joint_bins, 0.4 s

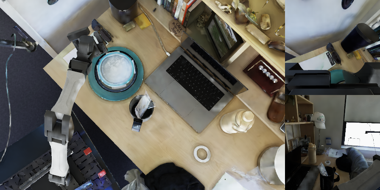R joints 40 134 113 -22 -7 -31, 470 387 90, 48 57 -67, 87 -38 31, 73. Camera 366 -99 1454, 10 13 -99, 80 -60 0

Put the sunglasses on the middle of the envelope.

128 128 129 127 128 129 255
